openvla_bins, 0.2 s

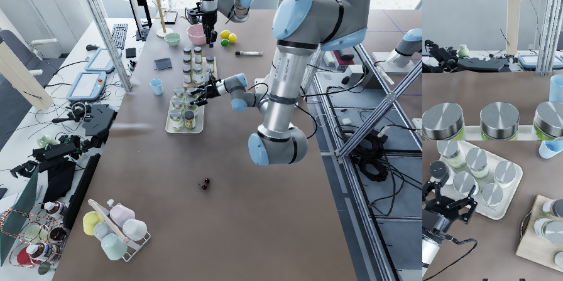R -7 -505 1128, 1 57 82, -38 -76 53, 36. L -114 -240 1234, -90 23 37, 2 -82 57, 79. Camera 1018, -1 -57 -82

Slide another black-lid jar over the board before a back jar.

125 136 156 132 124 136 103 128 128 128 128 128 128 229
